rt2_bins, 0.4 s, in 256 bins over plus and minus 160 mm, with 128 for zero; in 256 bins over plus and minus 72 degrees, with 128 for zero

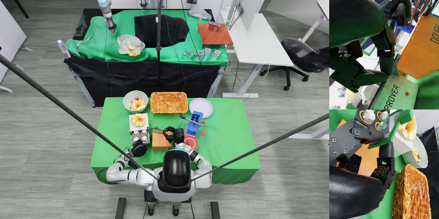R 328 62 187, 16 99 3, 96 -15 -23, 1, tips -2 84 120, 4 93 121, -40 49 63. L 265 218 100, 78 12 -62, -9 99 8, 0, tips -11 -85 118, -8 -93 118, -51 -47 58. Camera -164 47 1265, 53 1 -85, 3 -100 1

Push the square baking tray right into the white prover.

0 128 128 128 128 128 128 255 128 128 128 128 128 128 128 128 128 160 134 129 133 115 140 255 128 128 128 128 128 128 128 128 128
